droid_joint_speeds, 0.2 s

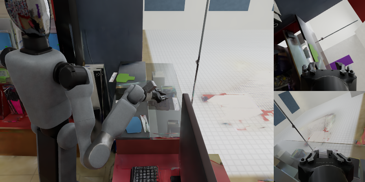R joints -88 60 57 130 82 -33 42, 469 -449 118, 89 -22 -41, -41 -78 -47, 25. L joints 100 -11 -33 -102 -121 13 33, 497 259 121, 70 -70 -10, -28 -40 87, 65. Camera -588 -895 765, 75 46 -48, 53 -85 0

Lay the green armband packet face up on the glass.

[0.25, -0.25, -0.23, -0.07, 0.38, 0.21, 0.73, 0.89, -1.43, -0.37, 1.06, 0.16, -0.14, 0.48, -0.52, 0.45]
